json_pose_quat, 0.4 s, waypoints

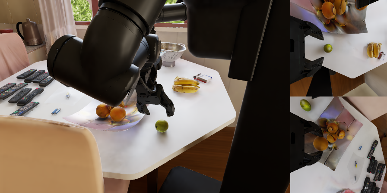R 355 -100 121, 27 25 -93, 69 -72 1, 62. L 124 24 87, -5 -42 -91, -98 -15 13, 75. Camera -160 646 547, 43 -77 -48, -87 -48 0
{"right": {"position": [0.355, -0.100, 0.121], "rotation": [0.066, -0.912, -0.366, -0.174], "gripper": 0.062}, "left": {"position": [0.124, 0.024, 0.087], "rotation": [0.182, 0.750, -0.625, 0.118], "gripper": 0.075}}

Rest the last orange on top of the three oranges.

{"right": {"position": [0.358, 0.005, 0.121], "rotation": [0.076, -0.906, -0.373, -0.184], "gripper": 0.020}, "left": {"rotation": [0.182, 0.751, -0.624, 0.117], "gripper": 0.074}}
